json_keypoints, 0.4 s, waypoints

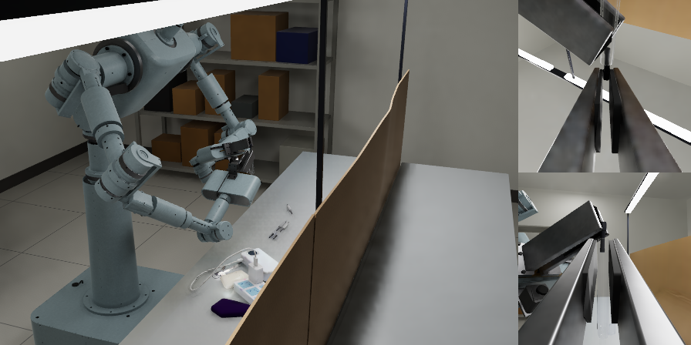R 388 -84 298, 9 88 46, 99 -10 1, 9. L 376 -63 333, 80 -44 41, 50 86 -5, 5. Camera 1001 -1676 867, -32 88 -34, 94 34 0
{"right": {"points": [377.7, -189.7, 242.1, 373.5, -82.4, 297.6, 402.4, -85.4, 298.0]}, "left": {"points": [279.7, -10.4, 283.6, 381.7, -52.4, 332.4, 369.3, -73.8, 333.5]}}

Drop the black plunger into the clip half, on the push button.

{"right": {"points": [377.9, -189.7, 242.2, 376.5, -82.7, 297.8, 399.8, -85.1, 298.1]}, "left": {"points": [279.6, -11.4, 283.3, 381.5, -53.5, 332.2, 369.3, -74.7, 333.3]}}
